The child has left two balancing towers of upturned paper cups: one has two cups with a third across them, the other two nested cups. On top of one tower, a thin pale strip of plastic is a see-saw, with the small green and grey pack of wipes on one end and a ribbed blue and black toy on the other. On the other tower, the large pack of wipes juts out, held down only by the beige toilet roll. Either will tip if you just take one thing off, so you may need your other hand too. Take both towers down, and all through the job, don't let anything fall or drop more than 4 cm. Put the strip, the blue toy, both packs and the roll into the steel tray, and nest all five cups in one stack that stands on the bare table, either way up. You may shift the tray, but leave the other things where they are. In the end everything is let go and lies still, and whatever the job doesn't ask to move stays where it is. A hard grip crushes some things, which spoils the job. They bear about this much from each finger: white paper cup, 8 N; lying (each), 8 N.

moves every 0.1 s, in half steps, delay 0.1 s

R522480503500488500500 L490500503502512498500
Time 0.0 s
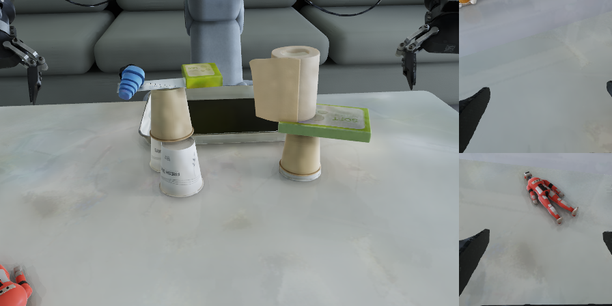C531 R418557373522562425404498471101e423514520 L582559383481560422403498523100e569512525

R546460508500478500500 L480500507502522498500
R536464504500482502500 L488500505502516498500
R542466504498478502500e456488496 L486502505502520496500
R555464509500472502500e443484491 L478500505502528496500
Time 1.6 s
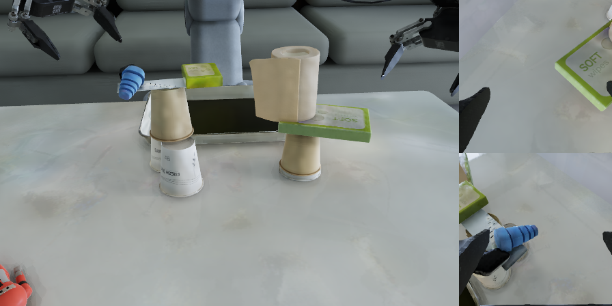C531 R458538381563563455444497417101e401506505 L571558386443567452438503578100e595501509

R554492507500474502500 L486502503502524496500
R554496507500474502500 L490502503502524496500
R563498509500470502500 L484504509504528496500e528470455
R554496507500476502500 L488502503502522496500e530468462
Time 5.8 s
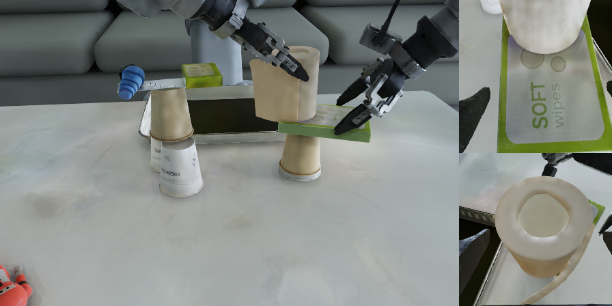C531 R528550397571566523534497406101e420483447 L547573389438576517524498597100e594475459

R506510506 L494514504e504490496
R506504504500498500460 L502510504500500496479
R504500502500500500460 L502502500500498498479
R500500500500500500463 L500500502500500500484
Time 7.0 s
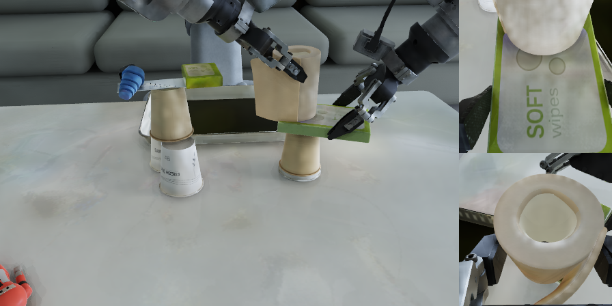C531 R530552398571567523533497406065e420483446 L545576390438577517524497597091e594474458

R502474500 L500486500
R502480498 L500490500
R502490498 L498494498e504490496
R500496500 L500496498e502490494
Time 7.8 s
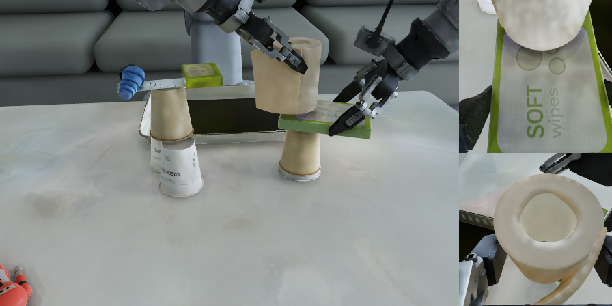C531 R530549398571567523533497406065e418482446 L546574391438577517524497597091e596473458

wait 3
R500480498 L504492498
R500460498500504500490 L506484498500496500490
R501442514498510498490 L510480497500494500490
R500436532498512498490 L510480497
R500456536 L506488498500498500490
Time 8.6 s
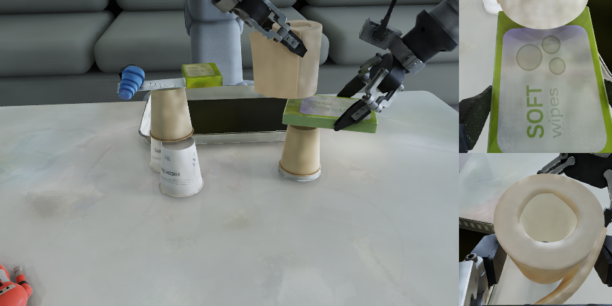C531 R529541399572567519527498404065e413481448 L547571390438577516521497598091e599471460

R500484548498504498490 L504488498500496500490e514482499
R495506562500510500490 L506486498e516480501
R492510571502508500490 L512490501500498498490
R498510572500508498490 L506490510
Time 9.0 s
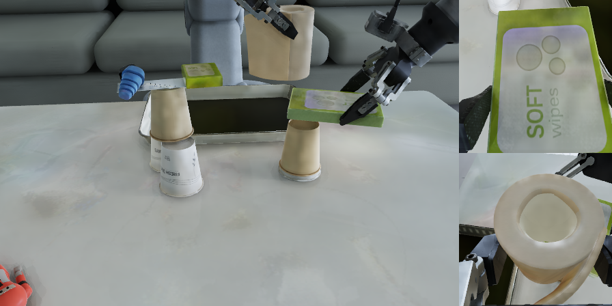C531 R527539408573567514521497402065e403483455 L549569390438577514519498598091e601468460

R496514570498510498490 L503488520500496500490
R494516570500508498490 L501488522
R495516568500508498490 L486498539502498500490
R493518568500510500490 L474504549502496502490
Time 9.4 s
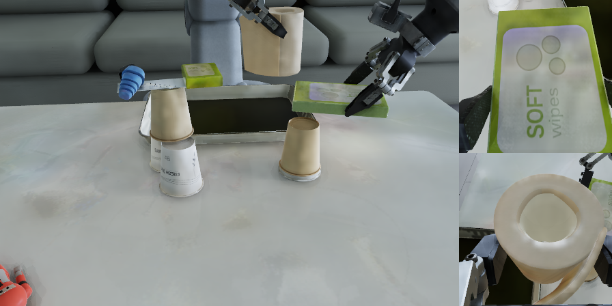C531 R526541421574567508514497401065e395487466 L550566392438577512516498599091e606466464

R493520566502508500490 L473506555
R497518564502508498490e477516557 L471510562502498500490e530490535
R495520560500510500490e477516559 L463514566e530492537
R493522568500510500490 L460516576502500500490
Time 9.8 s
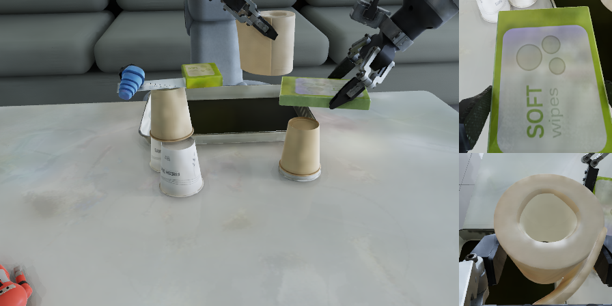C531 R525546432574567503507497400065e389489476 L545567402437577510513498599091e612465471

R493522566500508498490 L460518574
R493524566502508500490 L460518572500498500490
R493524564500510500490 L460520572
R495526566500510500490 L460522576502500502490
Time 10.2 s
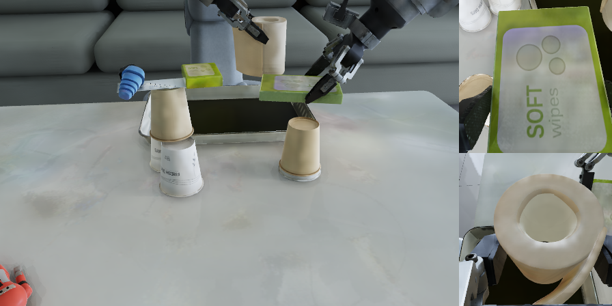C531 R523550443574567497499496400065e384490487 L538571414437577508511498599091e616465478

R494530570502508500490 L462524572502498502490
R495530566502508498490 L463526570
R493536562502510498490 L465532568502498500490
R493542562502510500490 L465540564e497524528
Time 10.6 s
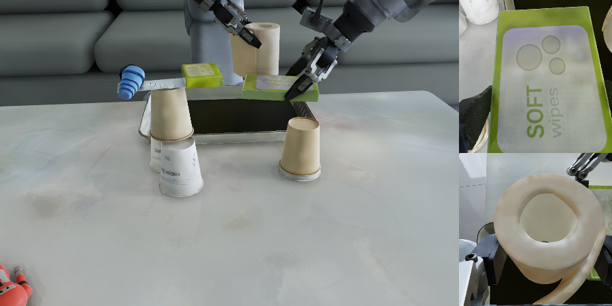C531 R521556454574567491492496400065e381490497 L531575426436577507509498600091e618466484

R495542558502510500490 L469544564502498500490e495528526
R498554540502510500490 L478554541
R499570522502512500490 L487566521502496500490
R497564510500510502490 L498560508
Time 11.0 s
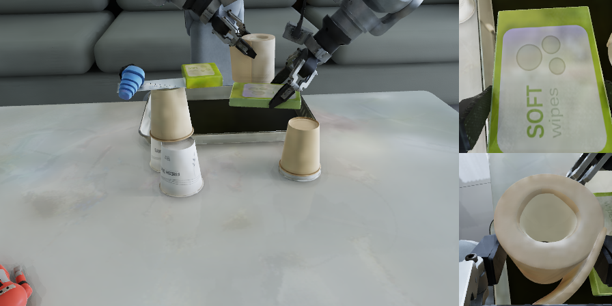C531 R520565462574566486484497401065e380491506 L525584435436576506507498600091e617471487

R497554510502510502490 L504552508502496498490
R500548504500512500490 L502550504
R500540504500512500490 L502540504500496500490
R498530506502510500490e513512525 L502530506502494500490
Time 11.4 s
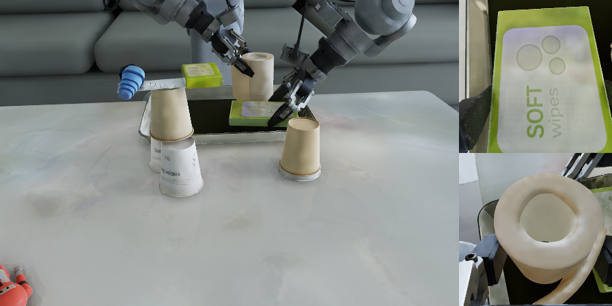C531 R520575463572566480476496403065e383494510 L525594436436577504504498600091e614476486

R500516504502508500490 L504518506502494500490
R500512500500508500490 L500510504500494500490
R500506500500504500528 L498506502500496500514
R500506502500500500528 L500504504502500500509
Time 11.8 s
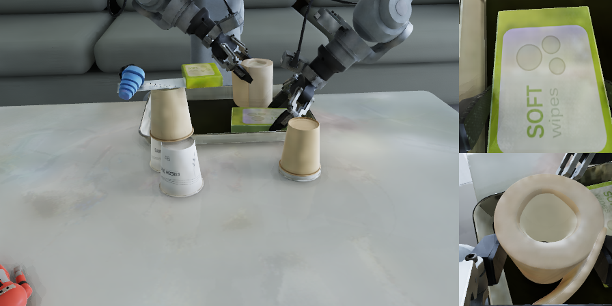C531 R520578463571567477471497404065e385496513 L526597436436577502501498600091e613477487

R500502498500500500522 L500502502502500500508
R500500498500500500507 L500500502e500506508
R488484503 L506480500
R474470507 L514464503
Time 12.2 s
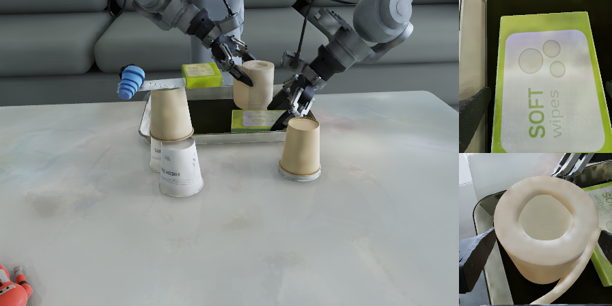C531 R520578463571567477471497404091e384495514 L526597436436577502500497600099e614477488

R469450512 L516432501
R471434514 L514408497
R478422509 L506388496
R484418507 L502382498
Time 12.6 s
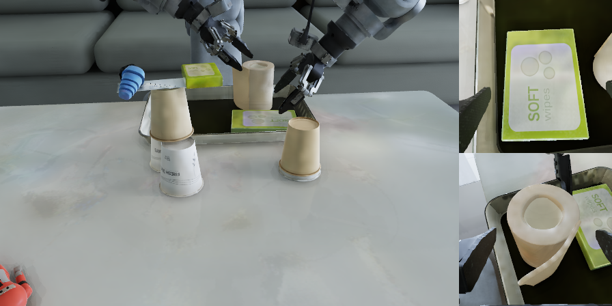C531 R513568465571567477471498404091e378488515 L530583437436577503499496600099e619470491

R494448504e483480513 L498424498
R500478502e497496512 L496470498e507496514
Le498508508
hold
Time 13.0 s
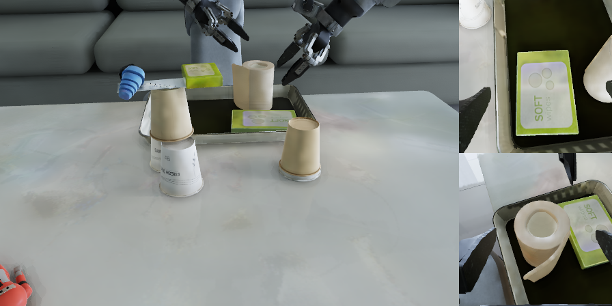C531 R512559466571567477471497404091e374484516 L530571436436577502500497600099e623464494

hold
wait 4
R485492475504510502500 L493490486500498500500
R470482451508520504500 L485480473498496502500
R476482457504516504500 L485480475
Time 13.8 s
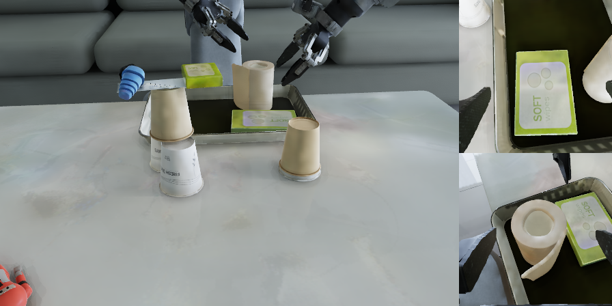C531 R510559463569568475467500406091e374484517 L529571436436577502499497600099e623464494

R476480457508518504460 L487480473498496502500
R467478450514526505460 L486476469
R474478451508522504464 L487478473500496502500
R476478455508522504483 L487478473
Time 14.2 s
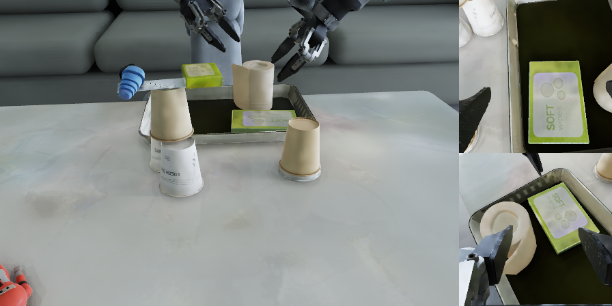C531 R504555453563572470453505412059e373483518 L526567431435576500497497600099e622465493

R467480450512528505494 L485478471500496502500
R478478453506522502500e499500488 L486478471
R478478455508522502500e499500480 L488480471498496502486
R465480448512526505500 L486478469498494502486
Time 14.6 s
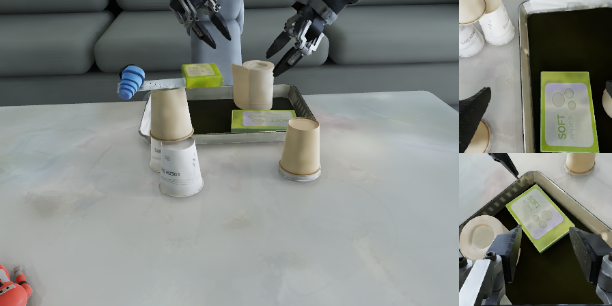C531 R499552444555576466438510422048e374485518 L523563426434575499495497600098e621466491

R476478453508520504500 L487480473498496502489
R476476451508522504500e489488446 L487480473498496502500
R467478446512526505500e482478419 L484478469500494502500
R474480451504518506500 L489480473
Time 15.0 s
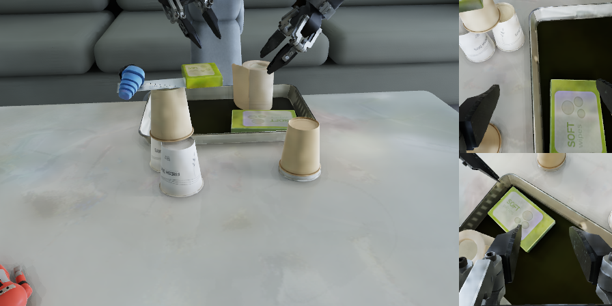C531 R492549435547581465425515435048e374485512 L521560422433575497492497600086e620466489

R476480451506520506500 L486480471
R469480449514528505500e501494442 L484478469498496502500
R475478449506520504500e497488446 L487480473e492510494
R473480449506520506500 L489482473500494502500
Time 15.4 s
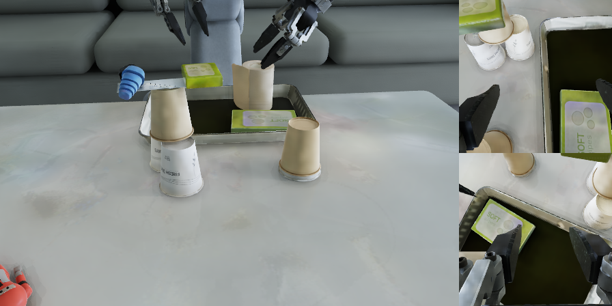C531 R487545425538585464415516449048e374483501 L517556417433574495490498599086e619467486

R463486448512526507500 L485480471
R475482449506522504500e508496458 L487484475
R471482445508522504500e503488448 L488480471498496502500
R463484444514526507500 L486480467498494502500
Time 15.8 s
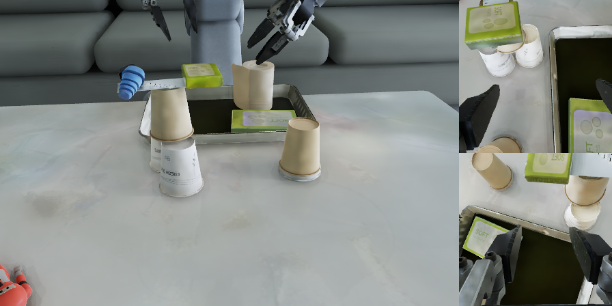C531 R481542417530589466408517464048e376484493 L515553413432573494487497599086e617469484

R469484445506522506500 L487482473
R471482445506524504500e505482448 L485482471500496502500
R463486446514528505500e507472434 L484482467500494502500
R467484446508522508500 L486482471
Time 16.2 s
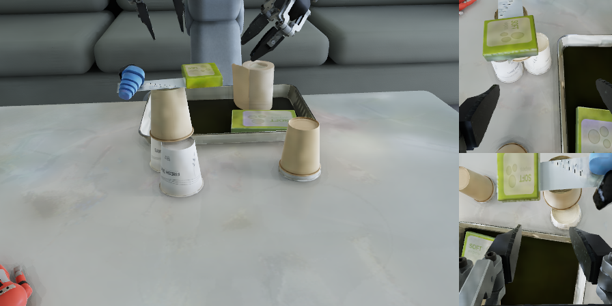C531 R475540408521593469403516482048e378483484 L511550408432572492485497599086e615470482

R471488449506520506500 L489484473498496502500
R474492457510522503500e507474450 L487488473
R470490451508522504500e501462446 L485488473500496500500
R474492465504514506500 L491490482
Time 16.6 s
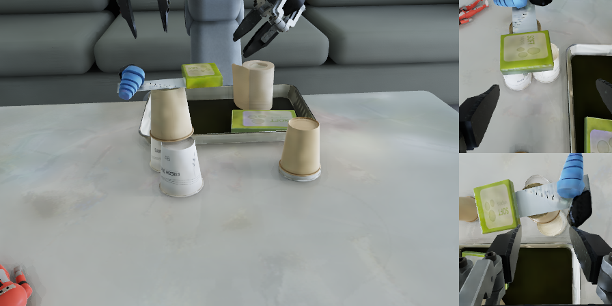C531 R470537399514595473401514497048e380479474 L508547403431572490483497598086e613471479

R481500475504510504500 L493494484498496502500
R487504477504510502500e498470470 L491498484
R485504475504510502500e494460466 L489498489
R483502477502506504500 L492500490
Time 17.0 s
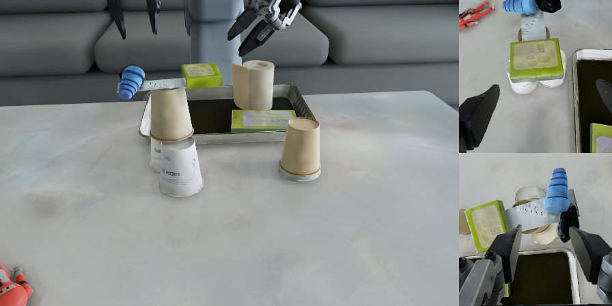C531 R467537394511596475401513505048e381474468 L506546401431571488481498598086e612472477

R485502483502506504500 L495500490
R489504487504506502500e497470478 L497500488500498500500
R491502486504506502500e495462474 L495498488
R483500481502506504500 L495498490
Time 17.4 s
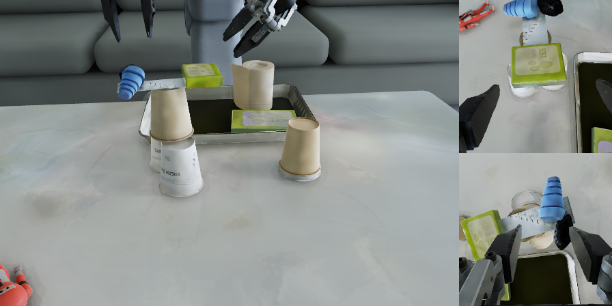C531 R466537391510597477401512508048e380470464 L505546400431571488481497598086e611473476

R487502487 L498498492500498500500
R492504494 L500500494
R496502498e496484494 L502500494
Re496484494 L502500496
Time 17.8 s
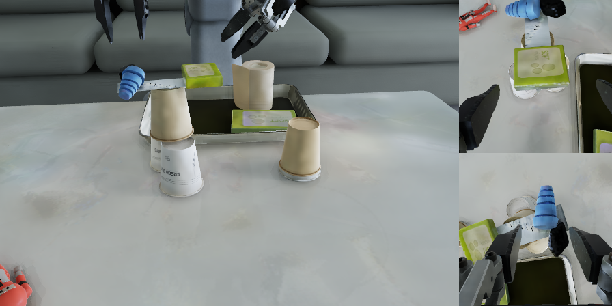C531 R464537389508597477401510511048e380467462 L504546399431571488480497598086e610473476

R494500496 L502498496
R496502500 L502498496
hold
hold
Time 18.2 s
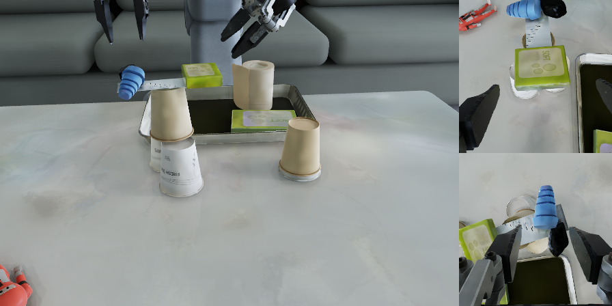C531 R464538389507597477401510511048e380466462 L504546399431571488480497598086e610473476

hold
hold
hold
hold
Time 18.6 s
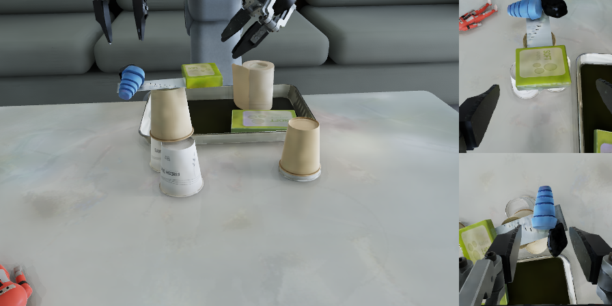C531 R463538389507597477401510511048e380466461 L504546399431571488480497598086e610473475

R502520494 L486514495
R501540490 L472528491
R501552490502502500500 L464538494
R502548492e508502492 L470538496
R500534494e503494490 L480530499
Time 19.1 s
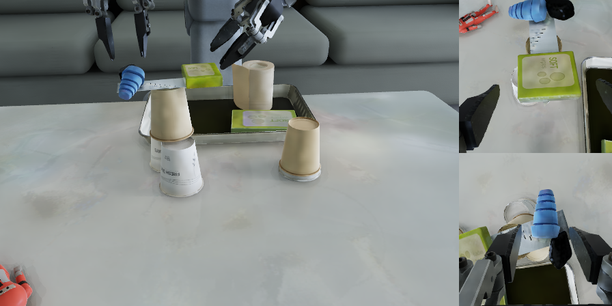C531 R464543387508597477401511511048e381467461 L499549396431571487479498598086e607476473

R498526492 L484524499500498500500
R500522492 L484520499
R502522494 L484520503
R500518498 L490514503
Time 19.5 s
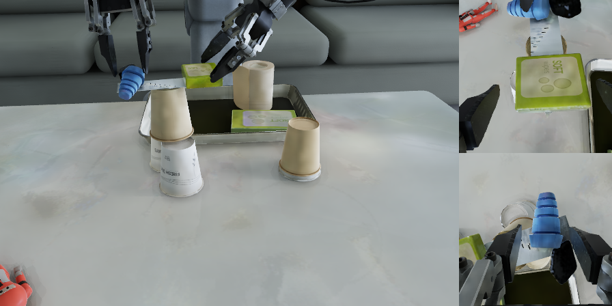C531 R464549385508597477401511512048e382467460 L495554395431571486478498598086e603479472

R502514500 L494514502
R500512498 L492512502
R502510500500502500494e502494494 L494510504502500500494
R500506500500502500494e500492494 L496506504502500500494
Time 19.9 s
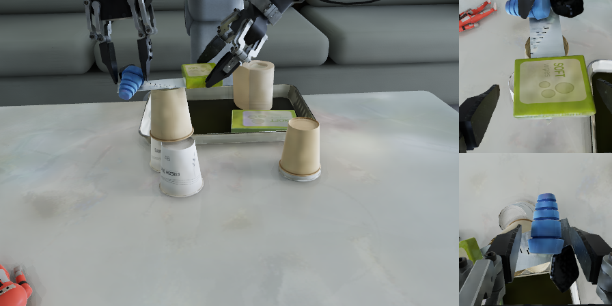C531 R464552385508597477401511512047e383468460 L494556395431571486478498598085e602480471

R500500500500500500487 L500506504500500500487
R500500498500500500487 L498504504500500500487
R500500500500500500487 L498504504500500500487
R500500500500500500487 L500502504500500500487
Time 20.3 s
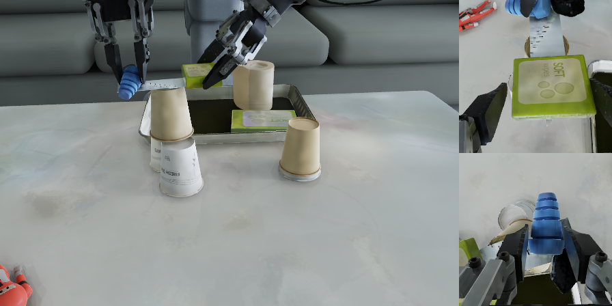C531 R464552385508597477401511513034e383467459 L494556395431571486478497597071e601480471

R500500500500500500487 L500502504500500500487
R500500500500500500494 L500500502500502500489
R500500500500500500494 L500500502500502500494
R500500500500500500494 L500500500500500500494
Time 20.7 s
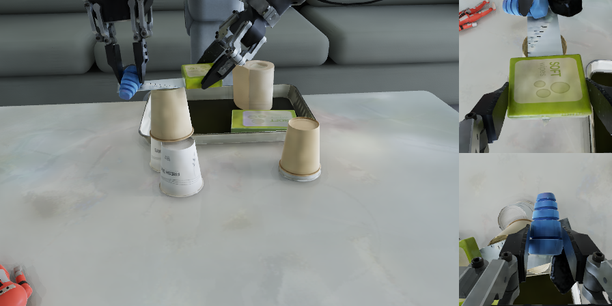C531 R464552385508597477401511513032e383467459 L494557396431571487478497598066e601480471

R500496500500500500504 L500498498500500500494
R500494500 L500494498500500500504
R500488500 L500490500
R500484500 L500484500
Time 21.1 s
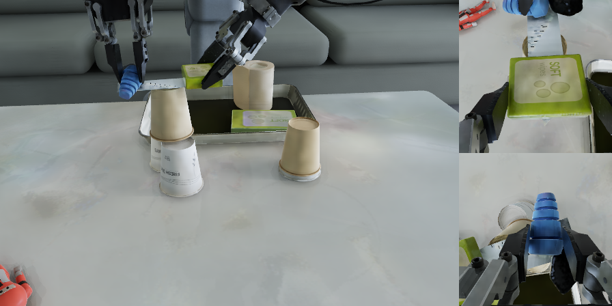C531 R464552385508597478401511513032e383467459 L494557396431571487478497598066e601480471

R500488498 L500486498
R500494498 L498490498
L498494498
L498496500
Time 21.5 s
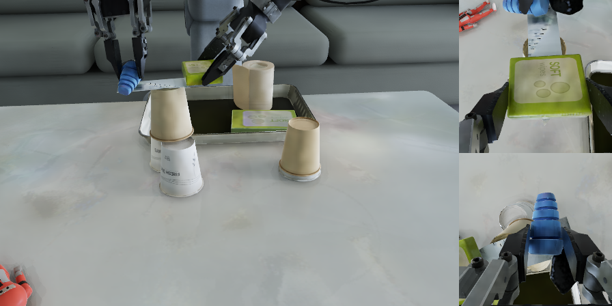C531 R464550385507597478401511513032e382466459 L494555396431571486478497598066e602479471

L500496498
L500496498
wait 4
R498484506 L500482500
R497468514 L500466500
R498460532 L497470528
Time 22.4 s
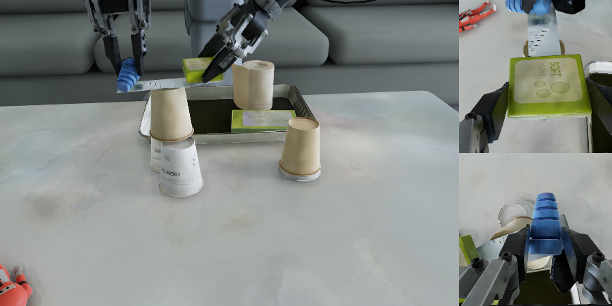C531 R464550386507597478401510513032e382466459 L494554396431571487478497598066e602479471

R499460550 L497484560
R502474544 L497498560
R511498550 L495506562
R515520561e491498512 L497512564
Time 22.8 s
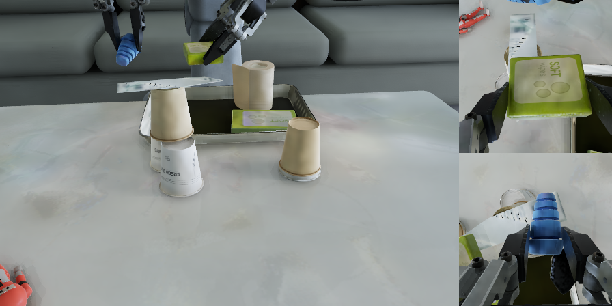C531 R463542393507597477401510513032e378463462 L494550403431571486478497598066e606478475

R516528569e491498510 L498518574
R517532567502496502500 L496522574
R517536565 L496524574
R517540565 L498526572
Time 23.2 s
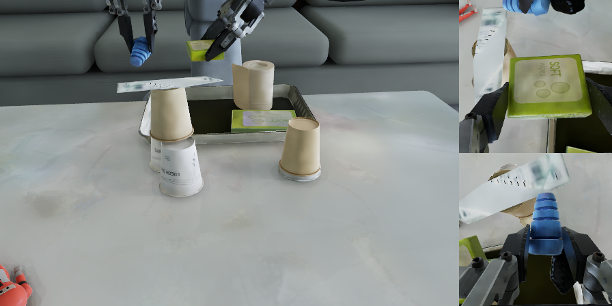C531 R465547405507597477401510513032e376464465 L494552416431571486478498597066e611478483

R519542565 L497534566502504500500
R521544563 L497542562
R521544561 L499546558
R519550557 L498556548
